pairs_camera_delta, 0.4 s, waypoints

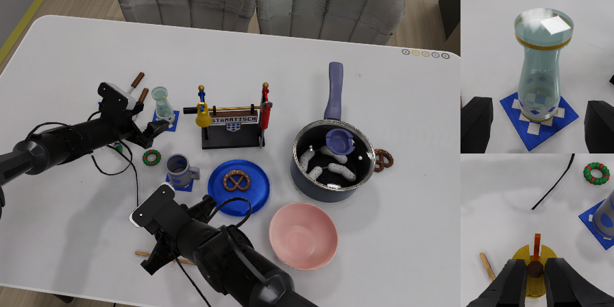R -117 129 621, -50 -1 87, 64 -67 37, 11. L -185 -85 790, 56 -32 76, 76 57 -32, 65. Camera 698, 0 -50 -87

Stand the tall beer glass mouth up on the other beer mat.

R: position x=+3 y=+2 z=-2 rotation rx=-0.3 ry=+0.0 rz=+0.2 grip=-11 | L: position x=+0 y=+0 z=+0 rotation rx=+0.0 ry=+0.0 rz=-0.1 grip=+1
